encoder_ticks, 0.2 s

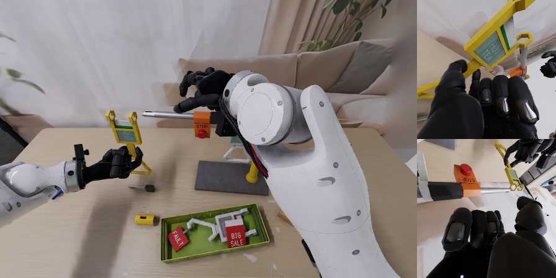R joints -61 -85 67 -106 -57 21 47, 534 50 359, 8 86 -50, -100 9 0, 43, tips -22 -122 204, -1 -179 209, -4 -123 119, -5 -129 104, 21 -117 96. L joints 43 -36 -13 -65 142 41 36, 565 240 163, 94 -9 -32, -9 -100 1, 21, tips -13 142 202, 6 165 190, -4 127 108, 4 136 94, 15 128 80. Camera 162 -9 622, 70 1 -72, 0 -100 -1
1354,1086,2809,837,1404,2282,2581,43,-22,-122,204,-1,-179,209,-4,-123,119,-5,-129,104,21,-117,96,2535,1641,1900,1305,3666,2514,2456,21,-13,142,202,6,165,190,-4,127,108,4,136,94,15,128,80

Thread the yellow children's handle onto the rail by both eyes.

1356,1084,2809,838,1405,2282,2582,46,-22,-122,204,-1,-179,209,-4,-123,119,-5,-129,104,21,-117,96,2528,1626,1897,1327,3655,2517,2467,0,-14,142,202,6,165,191,-4,127,108,4,136,94,15,128,80
